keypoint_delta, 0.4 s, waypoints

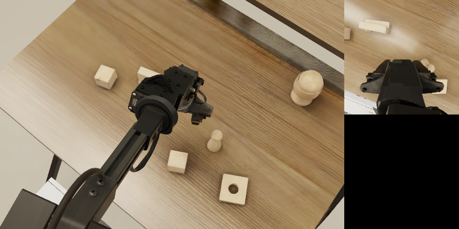R 13 662 289, 4 98 20, 98 1 -22, 42. Camera 749, 0 92 40, 100 0 0

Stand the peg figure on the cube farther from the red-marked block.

R558491490498504471489504471
